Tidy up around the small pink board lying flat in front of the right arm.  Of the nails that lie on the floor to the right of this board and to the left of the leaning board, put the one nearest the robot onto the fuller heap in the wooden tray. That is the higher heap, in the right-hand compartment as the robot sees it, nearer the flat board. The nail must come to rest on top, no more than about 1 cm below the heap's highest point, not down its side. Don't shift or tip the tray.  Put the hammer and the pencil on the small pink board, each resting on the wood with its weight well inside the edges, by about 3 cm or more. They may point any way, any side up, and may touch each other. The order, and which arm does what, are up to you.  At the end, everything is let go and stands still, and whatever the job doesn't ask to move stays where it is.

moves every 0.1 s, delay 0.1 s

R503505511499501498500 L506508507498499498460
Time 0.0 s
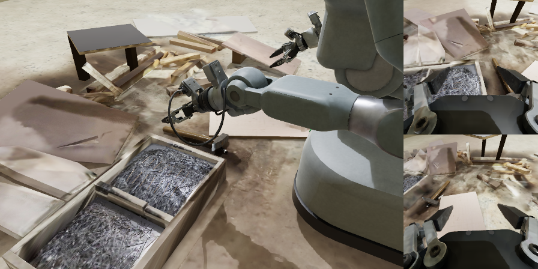C536 R566632558420559514517500599102e698537524 L476629456433556549560501580101e594576360

R507511521499503496500 L513515513496498496460
R509514531499504494500 L519520521495497495460
R510516533498505494500 L520522522494496494464e494511517
R509515534498504494500 L520522524494497494477e490511515
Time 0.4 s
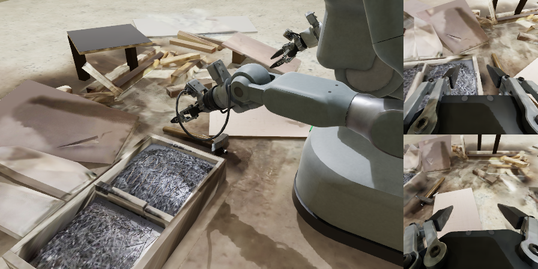C536 R569636565425564516521501598102e697538526 L481635461435563543557503582056e595579366

R510516533498504494500 L520521524494498495487
R509515534499504494500 L521523524494497494500
R510515533499505494500 L521523522495497494500e492511521
R509515533498505494500 L519522522495497494500e488510519
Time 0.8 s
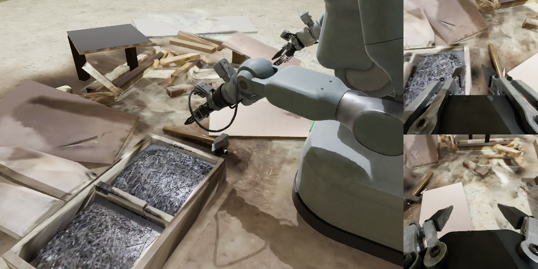C536 R573643578432571518527502596102e693540532 L489644469439571534553505585039e593583375

R510516534498504494500 L519523521493498495500
R509515534498504494500 L520522524494498494500
R510516533498505493500 L521523523494497494500e469510514
R510516532498504494500 L517521521493498496500
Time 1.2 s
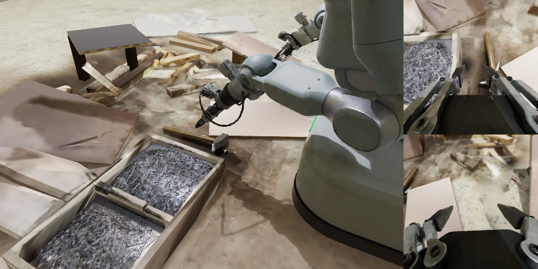C536 R577649591439577520534502594102e689542537 L497654477444579524549508587038e588587382

R509516532498504494500 L520522524494498495500
R511517533498505494500 L521523522494497494500e485507529
R509516533498505494500 L519523521493497494500e486506531
R510515530498504494500 L516520520494498495500
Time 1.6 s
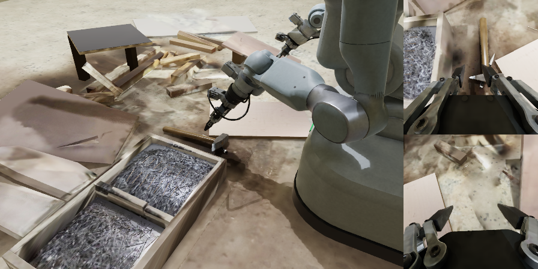C536 R580655604447582521539502592102e684545543 L504662485449585515546512588038e581590392

R505509520499502496500e490498516 L511513514496499497500
R505507516499502497500e491496515 L508511507497499498500
R506508515499502497500 L506509505497499498500e482501505
R506508515500502497500 L506507506e477502503
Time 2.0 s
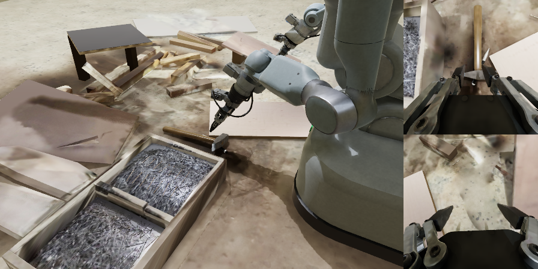C536 R583659612453585521543501590102e679545549 L509668490453588509544514589038e580591401

R504507512499502498500 L500504505498500500500
R503505510499502498500e493496511 L503505504
R503504509e494493512 L503504504e483500502
R503503508500500498500 L502503503499500499500e478500500
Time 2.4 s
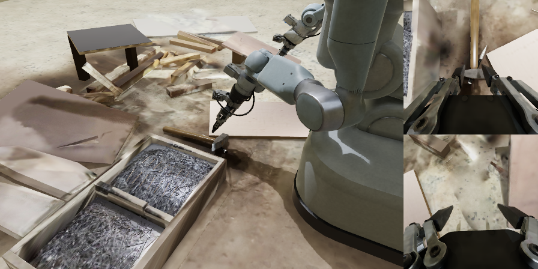C536 R584661616456587522545501589102e676545552 L511670492455589507544515589038e574592402

R504505506 L499501502
R502503507500501498500 L501502503499500500500
R502503507 L503503502e483499503
R501502504e497496506 L502502502e483499502
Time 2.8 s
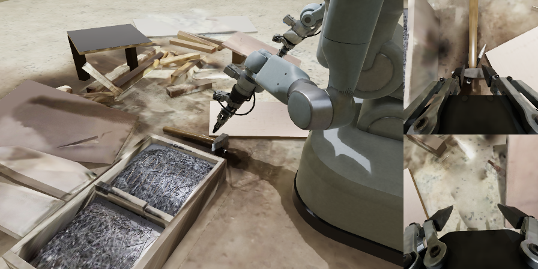C536 R585662619458588522546500589102e675545554 L512671493456590506544516589038e569592402

R502502501e498495505 L496499501
hold
hold
hold
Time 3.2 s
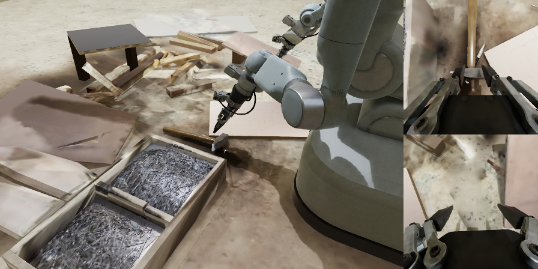C536 R585663619458588522546500589102e673544556 L512671494456589506544516588038e566591402

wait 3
R500499500496501493500
R500499499492501486500
R495495501491501484500
R495496500491501484500e460467546
R498497500492500484500
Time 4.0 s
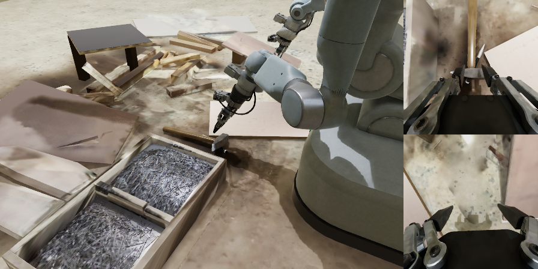C536 R585663618475596512548501588102e666542563 L512671494455589506544516588038e566591402

R506498502491500480500e427437557
R510499502490501477500e405433554
R515494508489502473500e378427550
R523488521493503475500e394432541
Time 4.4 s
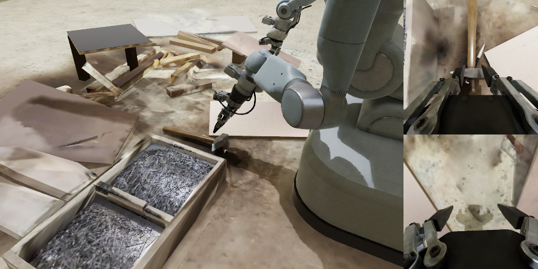C536 R580666610486599501546506589102e650532576 L512671494455589506544516588038e566591402

R528480535497503478500e410436533
R531471550502504481500e428440526
R531468558505504484500e447447519
R526470554506503488500e464458513
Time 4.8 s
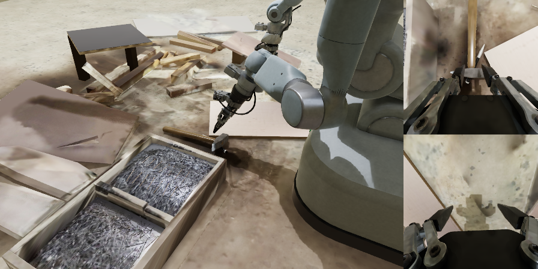C536 R580669605498600492547508588102e633525582 L512671494455589506544516588038e566591402

R519477541506502493500e480472507
R508488520503500498500
hold
R499501497
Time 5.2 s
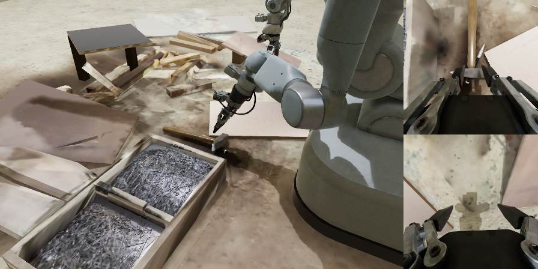C536 R586662618506600497549500587102e626515585 L512671494455589506544516588038e566591402

hold
hold
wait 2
L494510498499501500500
L489520497499503500500
